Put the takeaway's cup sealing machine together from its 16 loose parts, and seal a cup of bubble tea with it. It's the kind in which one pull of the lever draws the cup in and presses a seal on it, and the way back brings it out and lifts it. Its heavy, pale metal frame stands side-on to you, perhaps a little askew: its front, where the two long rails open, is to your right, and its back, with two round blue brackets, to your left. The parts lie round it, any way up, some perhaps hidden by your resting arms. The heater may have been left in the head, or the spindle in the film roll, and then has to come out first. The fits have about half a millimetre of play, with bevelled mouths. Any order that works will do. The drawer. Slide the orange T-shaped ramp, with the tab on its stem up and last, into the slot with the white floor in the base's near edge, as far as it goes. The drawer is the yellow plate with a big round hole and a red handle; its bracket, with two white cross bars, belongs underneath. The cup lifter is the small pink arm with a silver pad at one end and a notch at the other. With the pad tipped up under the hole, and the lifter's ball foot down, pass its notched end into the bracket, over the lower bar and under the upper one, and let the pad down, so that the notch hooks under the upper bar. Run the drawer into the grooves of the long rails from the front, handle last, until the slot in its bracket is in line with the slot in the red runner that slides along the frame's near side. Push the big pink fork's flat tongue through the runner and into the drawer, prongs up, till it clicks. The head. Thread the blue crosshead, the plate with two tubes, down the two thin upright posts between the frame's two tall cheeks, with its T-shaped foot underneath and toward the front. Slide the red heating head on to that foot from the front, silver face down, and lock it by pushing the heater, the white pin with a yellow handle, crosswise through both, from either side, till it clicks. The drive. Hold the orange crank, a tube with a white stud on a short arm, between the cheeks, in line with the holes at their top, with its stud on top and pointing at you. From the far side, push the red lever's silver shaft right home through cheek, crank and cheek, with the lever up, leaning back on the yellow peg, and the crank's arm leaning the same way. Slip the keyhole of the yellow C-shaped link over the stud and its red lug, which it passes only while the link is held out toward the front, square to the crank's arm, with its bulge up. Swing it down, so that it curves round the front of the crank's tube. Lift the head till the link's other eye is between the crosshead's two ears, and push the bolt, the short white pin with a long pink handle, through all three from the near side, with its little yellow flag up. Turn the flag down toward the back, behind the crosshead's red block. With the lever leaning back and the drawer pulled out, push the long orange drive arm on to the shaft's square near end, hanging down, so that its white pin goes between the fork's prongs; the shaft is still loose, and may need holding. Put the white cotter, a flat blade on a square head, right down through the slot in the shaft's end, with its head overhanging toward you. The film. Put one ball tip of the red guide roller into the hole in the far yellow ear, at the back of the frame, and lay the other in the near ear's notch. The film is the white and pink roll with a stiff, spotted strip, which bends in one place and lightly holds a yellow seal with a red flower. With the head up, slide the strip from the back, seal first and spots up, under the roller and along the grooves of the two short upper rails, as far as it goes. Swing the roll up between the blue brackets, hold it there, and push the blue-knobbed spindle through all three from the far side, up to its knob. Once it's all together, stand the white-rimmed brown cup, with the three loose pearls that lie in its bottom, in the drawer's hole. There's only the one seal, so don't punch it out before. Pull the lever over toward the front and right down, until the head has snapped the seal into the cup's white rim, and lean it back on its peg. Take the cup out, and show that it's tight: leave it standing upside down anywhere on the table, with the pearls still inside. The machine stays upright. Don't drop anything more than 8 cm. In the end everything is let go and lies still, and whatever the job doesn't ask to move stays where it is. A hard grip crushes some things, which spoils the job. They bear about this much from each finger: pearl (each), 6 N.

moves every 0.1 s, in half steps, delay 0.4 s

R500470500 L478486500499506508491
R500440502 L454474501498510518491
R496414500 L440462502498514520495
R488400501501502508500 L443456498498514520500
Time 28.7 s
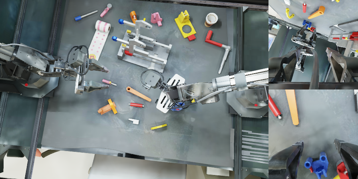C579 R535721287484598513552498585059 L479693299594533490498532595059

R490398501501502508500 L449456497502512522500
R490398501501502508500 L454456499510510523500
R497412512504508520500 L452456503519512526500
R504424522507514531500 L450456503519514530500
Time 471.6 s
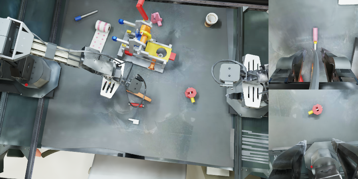C579 R582671286476597501511502599049 L480720300495600500534502594031

R495502494 L502492500
R495500494 L502492500
R493500495 L502492500
R495502494 L502494500
R495502494
R493502495
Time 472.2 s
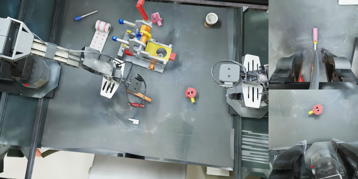C579 R581671286476597501511502599049 L480720300495600500534502594031

R495502494
R495502494
R495502494 L500506500
R495502494 L500512500
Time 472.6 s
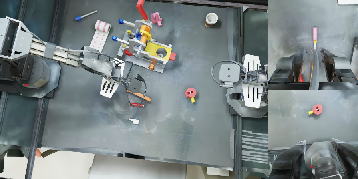C579 R581671286476597501511502599049 L480719300496600500534502594031

R495502494 L498516500
R495500494 L496522502
R496500496 L494526501
R496500496 L490530503503500506500
R498500496 L488534501503502508500
R496500496 L488534501501500506500
R496500496 L486534499501500506500
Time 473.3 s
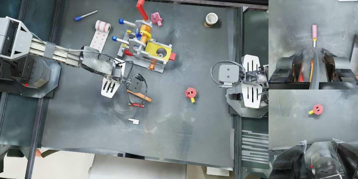C579 R581671285476597501510502599049 L482719300499600499534501594031

R496500496 L486534501
R498500496 L486534501501500506500
R498500496 L486534501501502506500
R496500496 L486534501503500506500
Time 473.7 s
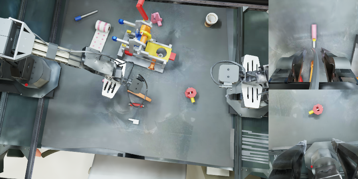C579 R581671285476597501510502599049 L482722300499600500535501594031

R496500496 L486534501503500506500
L486532501501500506500
R496500496 L484528502501500508500
R496500496 L486522501501500506500
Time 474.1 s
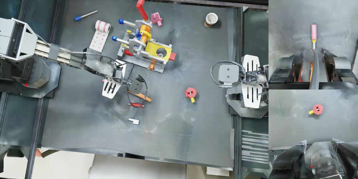C579 R581671285476597501510502599049 L482725300499600500535501594031

L486520501501500506500
L486520501
L484520502501500506500
L484520502501500506500
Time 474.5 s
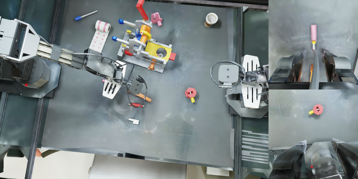C579 R581671285476597501510502599049 L482726300499600500535501594031

L486518501501500506500
L486518501501500506500
L486518501501500506500
L486518501503500506500
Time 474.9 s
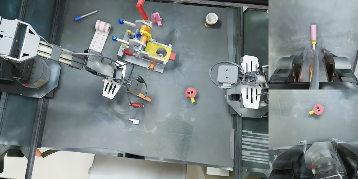C579 R581671285477597501510502600049 L482727300499600500535501594031

L486518501503500506500
L486518501501500506500
L484518500501500506500
L484518502501500506500
L484518502501500508500
L486516501501500506500
L486516501501500506500
L486516501501500506500
L488516501
L486516501503500506500
L488516501
L488516501
L488516499
L488516499
L488516499
L486522501501498506500
L482526500501498508500
L482524500501498508500
L482524500501498508500
L484520500501498506500
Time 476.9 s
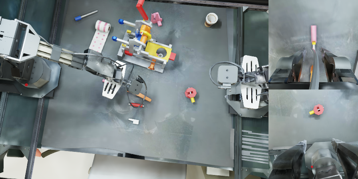C579 R581671285477597500510502600049 L482727300498600500536501593031

L486516501
L486514501
L488514501
L488512499
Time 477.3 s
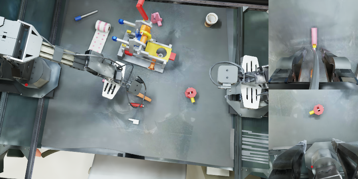C579 R581671285477597500510502600049 L481729300496600500535501594031

L490512499
L492510499
L492510499
L492508499
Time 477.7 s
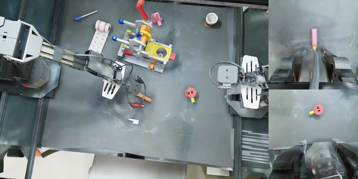C579 R581671285477597500510502600049 L480730300496600500535501594031

L500500500500500500500
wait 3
L498502500500500500469
L498502500500500502469
L498502500500500500484
hold
hold
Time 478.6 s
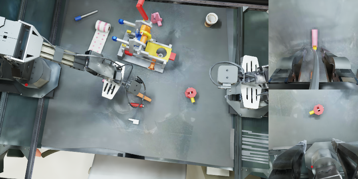C579 R581671285477597500510502600049 L480730300496600500535501594017

hold
hold
hold
hold
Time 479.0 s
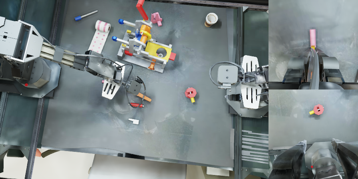C579 R581671285477597500510502600049 L480730300496600500535501594003

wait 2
R476502496515504505480 L498482500
R451506493529508507480 L498462500
R432506487537506510489 L508436497500496500498
R428504487541504512500 L525416493498492498498
R451500493529502509500 L523436492498494496498
R449500493529504509500 L527438489496482496498
R439500496533508509500 L533430489496468496498
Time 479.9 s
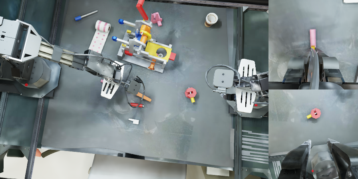C579 R575673283475596514515489598030 L479726301494600501534502594003

R429502491539508510500 L537426488493458495498
R429500489541506512500 L535434490493456495499
R429500491543508512500 L531444493491456495498
R429498491543508512500 L530448495491458495498
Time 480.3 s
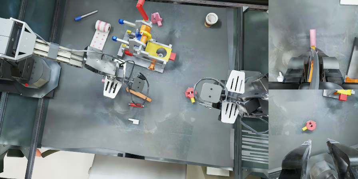C579 R565674282472590533519471594030 L483716299493600498523503597003

R429496491543508512500 L528452495493456495498
R429494491542508514500 L525452493493456495499
R429494491542508514500 L525454493493458495498
R429494489542508514500 L523456494491458495498
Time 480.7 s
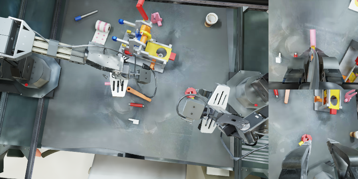C579 R552676280471577556525450583030 L487708297495600493496507600003

R429492491542510514500 L524456496491458495498
R429488489542510516500 L524456496493456495498
R431488489542508516500 L524458496493456495498
R431486489544508516500 L523458494493458495498
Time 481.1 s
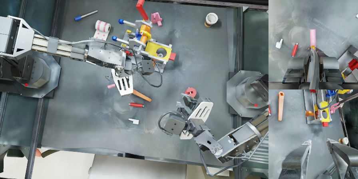C579 R540678277471559575532432566030 L490703296498599489469510594003

R433484489542508516500 L522458496493458495498
R433484491542510516500 L524456496493458493499
R433480491542510518500 L524460496493458493498
R433480495542512518500 L524460498493458493499
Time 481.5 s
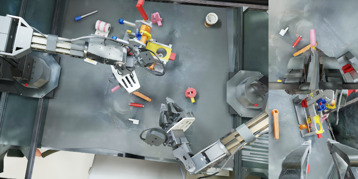C579 R527680275472536589538419545030 L493699294502599485444513582003

R458478502525508514500 L524460498493458495498
R483474508511504511500 L526460495493456493498
R497472508503502510500 L524460498493456493499
R501472508503502508500 L526458495493458493499
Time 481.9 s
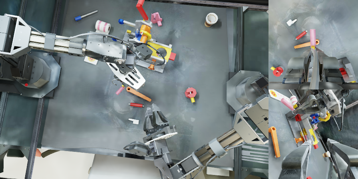C579 R515681271474510596545413521030 L496695293506598483424516563003

R501474508501502506500 L525458493493458495499
R501472508501502506500 L525458493493460495498
R501474508501502508500 L527460491493460495498
R501474508499502508500 L527458491495460494498
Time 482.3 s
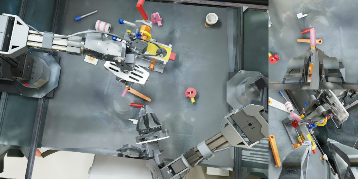C579 R513681271475505597546413516030 L499691293512598483409518538003

R501476508501502508500 L519468492497476494498
R501474510501502508500 L517472488497486494498
R503474510499502508500 L519474488500488496498
R503474510499502508500 L519474490500490496499
